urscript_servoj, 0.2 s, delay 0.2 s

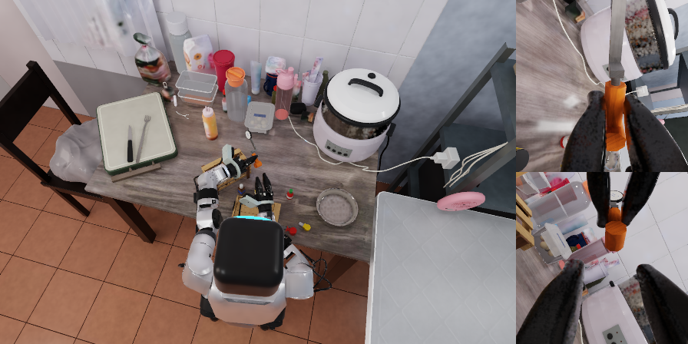R joints -28 -12 42 7 -39 27 -26, 399 -17 169, 96 18 23, -12 -47 88, 41. L joints -70 8 36 55 -32 57 -18, 464 13 202, 67 -71 -24, -17 -46 87, 15. Camera -176 -20 1191, 51 1 -86, 6 -100 2
servoj([-0.4935, -0.2145, 0.7383, 0.1286, -0.6798, 0.4751, -0.4566]) # right
rq_move(121) # right
servoj([-1.2173, 0.1339, 0.6255, 0.9525, -0.5528, 0.9921, -0.3080]) # left
rq_move(207) # left

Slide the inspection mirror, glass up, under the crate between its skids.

servoj([-0.3672, -0.3545, 0.6733, -0.2614, -0.5867, 0.5931, -0.1412]) # right
rq_move(116) # right
servoj([-1.1401, 0.2197, 0.4743, 0.7616, -0.5264, 1.2195, -0.4006]) # left
rq_move(255) # left
